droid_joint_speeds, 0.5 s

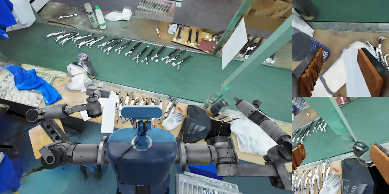R joints 112 -3 -114 102 119 57, 239 -491 412, 79 0 -62, -34 -84 -42, 68. L joints -46 49 -121 -69 94 -71, 428 288 182, 60 12 -79, -7 -98 -21, 35. Camera -26 -15 1078, 40 0 -92, 0 -100 0

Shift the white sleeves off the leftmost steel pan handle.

[0.00, 0.00, 0.00, 0.00, 0.00, 0.00, 0.00, 1.15, 0.25, 0.09, 1.65, -0.23, -0.52, 0.52]
